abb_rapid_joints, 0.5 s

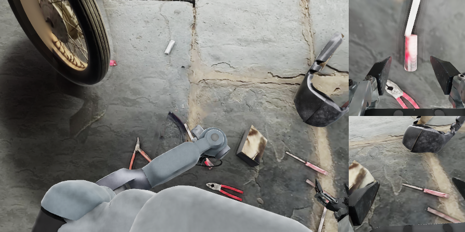R joints -118 55 62 106 37 -9 -24, 313 -464 274, 81 13 -58, 15 -99 -2, 101. L joints 56 -87 13 -84 -100 -10 -85, 291 -31 77, -3 -5 -100, 84 -54 0, 56. Camera 102 53 1207, 28 9 -96, 31 -95 0
T_ROB_R: MoveAbsJ [-118.2,55.3,61.6,105.6,37.4,-8.5,-24.5], vmax, fine, tool0;
T_ROB_R: g_MoveTo 101.4;
T_ROB_L: MoveAbsJ [55.7,-87.0,13.3,-83.7,-100.1,-10.0,-85.2], vmax, fine, tool0;
T_ROB_L: g_MoveTo 56.2;

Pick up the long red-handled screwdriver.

T_ROB_L: MoveAbsJ [52.2,-86.6,18.0,-72.5,-104.9,-11.3,-75.8], vmax, fine, tool0;
T_ROB_L: g_MoveTo 44.1;
